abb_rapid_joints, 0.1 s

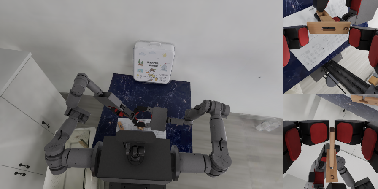R joints -9 81 98 74 -91 -73 162, 404 69 133, 19 97 -18, -91 10 -41, 1. L joints -147 -88 120 -104 -77 117 -54, 348 89 222, -14 -55 -82, -43 -71 55, 70. Camera -156 -29 1333, 54 2 -84, 4 -100 1
T_ROB_R: MoveAbsJ [-9.1,81.2,98.0,74.1,-90.9,-73.1,162.1], vmax, fine, tool0;
T_ROB_R: g_MoveTo 1.4;
T_ROB_L: MoveAbsJ [-147.2,-88.1,119.8,-104.0,-76.7,117.0,-54.1], vmax, fine, tool0;
T_ROB_L: g_MoveTo 69.6;

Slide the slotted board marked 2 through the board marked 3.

T_ROB_R: g_MoveTo 0.0;
T_ROB_L: MoveAbsJ [-146.9,-88.4,120.1,-103.7,-76.1,116.6,-53.6], vmax, fine, tool0;
T_ROB_L: g_MoveTo 58.0;
